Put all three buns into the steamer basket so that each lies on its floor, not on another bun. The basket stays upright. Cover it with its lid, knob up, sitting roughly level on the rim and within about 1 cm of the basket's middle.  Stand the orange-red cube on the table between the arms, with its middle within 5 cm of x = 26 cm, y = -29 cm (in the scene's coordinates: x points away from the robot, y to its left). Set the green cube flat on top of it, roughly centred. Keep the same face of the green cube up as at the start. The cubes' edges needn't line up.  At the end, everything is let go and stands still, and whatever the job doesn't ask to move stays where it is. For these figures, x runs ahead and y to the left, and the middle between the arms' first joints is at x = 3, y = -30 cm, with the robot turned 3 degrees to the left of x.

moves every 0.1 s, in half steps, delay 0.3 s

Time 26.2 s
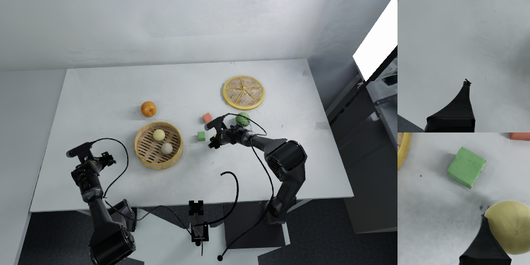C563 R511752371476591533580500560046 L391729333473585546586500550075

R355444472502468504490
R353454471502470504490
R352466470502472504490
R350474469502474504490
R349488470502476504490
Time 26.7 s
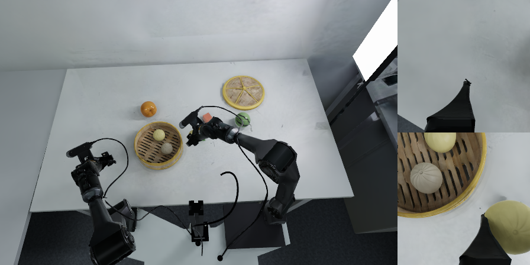C563 R482738368466589529565500576046 L391729333473585546586500550075

R349498470501478506490
R359506473502480504490
R371512473502482504490
R404508478501488503490
R434502484501492503490
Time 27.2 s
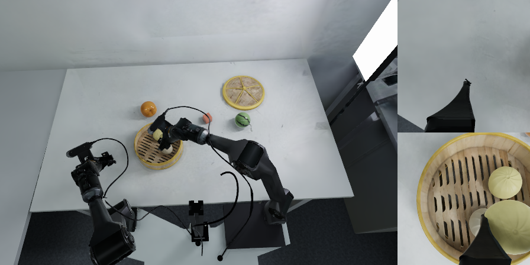C563 R450739363459588524551500586046 L391729333473585546586500550075

R468494490
R485486494
R494482498
R495480497
R497482498
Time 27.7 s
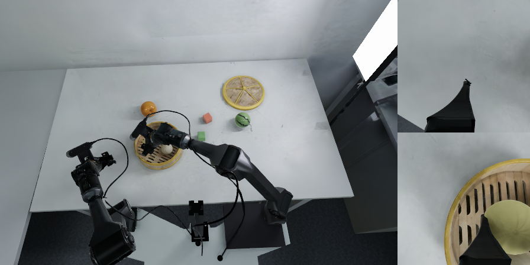C563 R437743360457588522546500589046 L391729333473585546586500550075

R497482498
R496484495
R498488496
R498492496
R498492499
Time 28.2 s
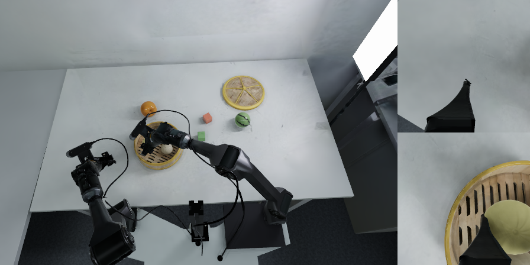C563 R437742360457588522546500589046 L391729333473585546586500550075

R500492500
R500494500
hold
hold
hold
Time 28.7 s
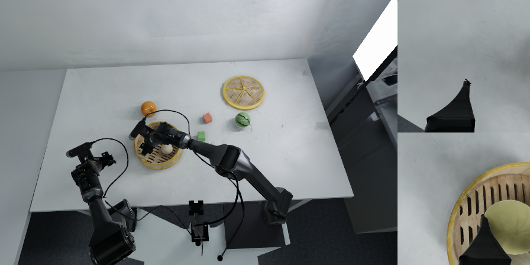C563 R437741360457587522545500589046 L391729333473585546586500550075

hold
R500514500
R500526500
R500548500
R497564501
R496562502
R496558502
R497548501
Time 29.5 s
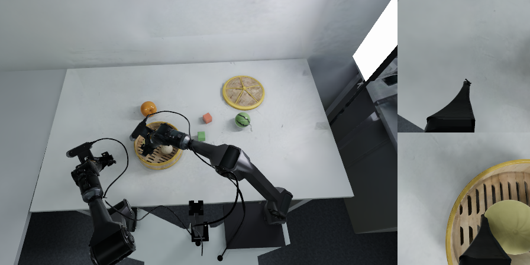C563 R437747360456587522545500589046 L391729333473585546586500550075

R499538502
R500528500
R500520500
R500518500
R500518500
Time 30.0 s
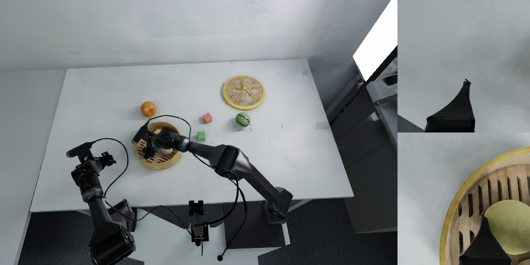C563 R437752360456587522545500589046 L391729333473585546586500550075

R500516500
R500516500
R501516498498500499531
R501512498498500499531
R500506500500500500525
R502504501500500500505
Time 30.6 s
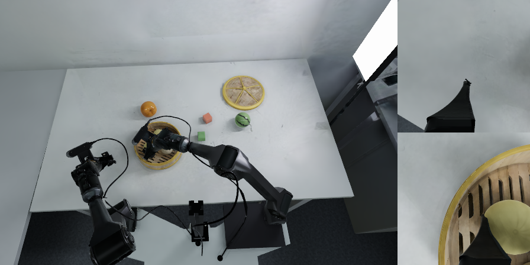C563 R437754360456587522545500589061 L391729333473585546586500550075

R503504499
R503504499
hold
hold
hold
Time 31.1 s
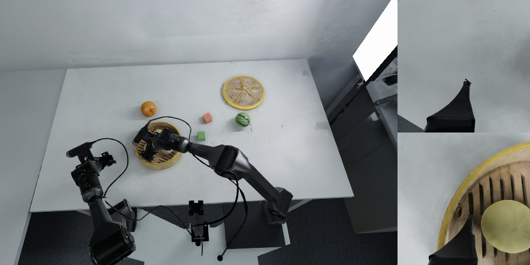C563 R437754360456587522545500589076 L391729333473585546586500550075

R502484501
R502468501
R504424501
R506382502
R528358516502504501465
R549356528502510501465
R587400557500518500479
R617440581500526500500
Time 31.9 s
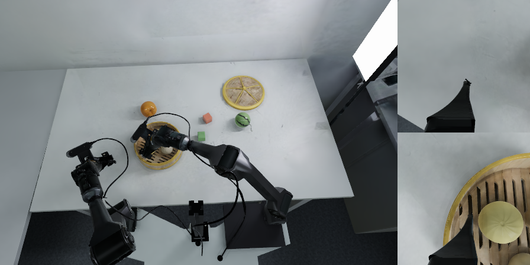C563 R438738360456587523546500589053 L391729333473585546586500550075

R633478597500530500500
R636500602500532500500
R633506599502532501500
R630508597502534504500
R628506596504534505500
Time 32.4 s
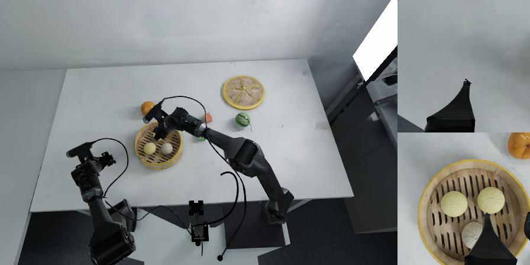C563 R462730377462588530561500579041 L391729333473585546586500550075

R628508596505534503500
R628506596505534503500
R630506597505534503500
R633506597505534503500
R633508597503534502500
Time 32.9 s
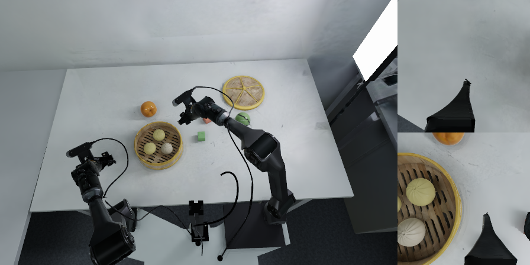C563 R488733396470587539579500562041 L391729333473585546586500550075

R632508594503534502500
R632512594503534502500
R630512597503532502500
R630510600504532501500
R631508598504530501500
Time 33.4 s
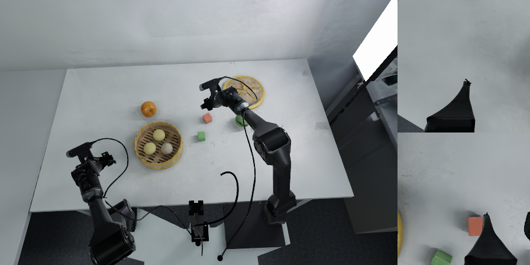C563 R516737415479586546592500540041 L391729333473585546586500550075

R631508596504530501500
R627510588503528499500
R619510581500526500500
R591508559498518499500
R567506540498514499500
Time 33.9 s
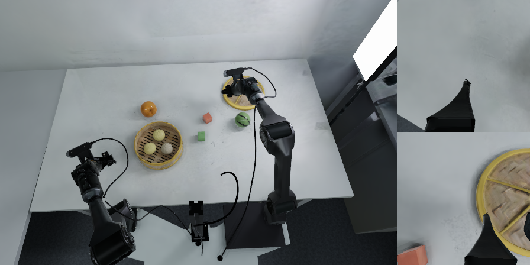C563 R539739433489584552598500521041 L391729333473585546586500550075

R535502519498506499500
R516498508
R506496502
R506494502
R507496500
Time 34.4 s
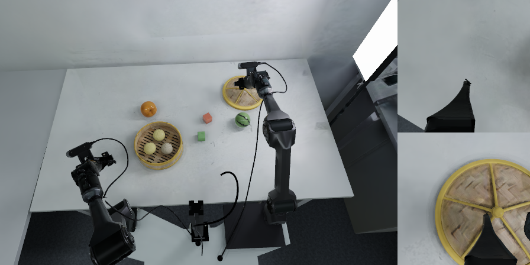C563 R552741442494585553599500512041 L391729333473585546586500550075

R507496500
R507496500
R504496501
hold
hold
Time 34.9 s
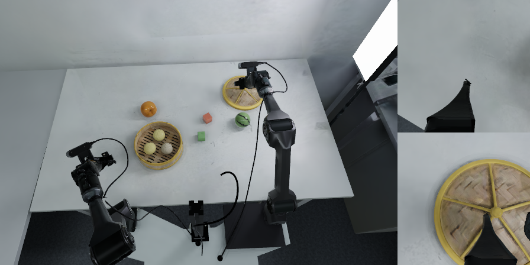C563 R552741442494585553599500512041 L391729333473585546586500550075

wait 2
R499512504
R500522510
R500540517
R499552526
R500546529
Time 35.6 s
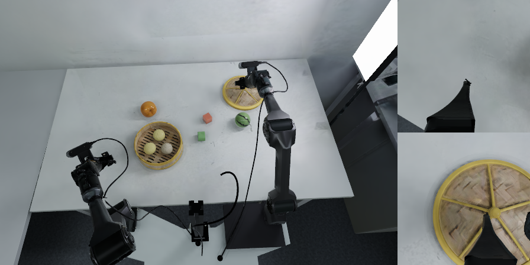C563 R553742442494585552599500512041 L391729333473585546586500550075

R499538526
R498524521
R498512518
R498504513
R498496511
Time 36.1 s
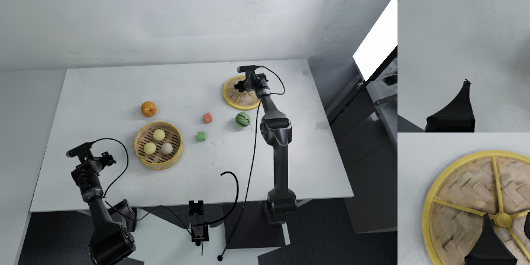C563 R553753445494586551599499512041 L391729333473585546586500550075

R499494509
R500494507
R498494506
R498496506
R499496504
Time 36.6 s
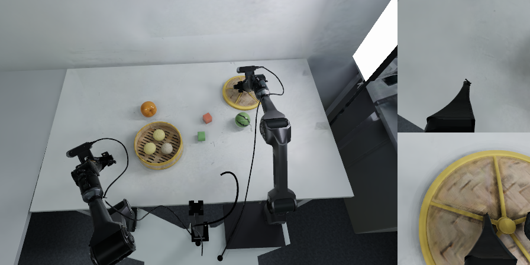C563 R553754446494586551599499512041 L391729333473585546586500550075

hold
R499500502500500500460
R500500500500500500460
R500500500500500500475
R500502500500500500486
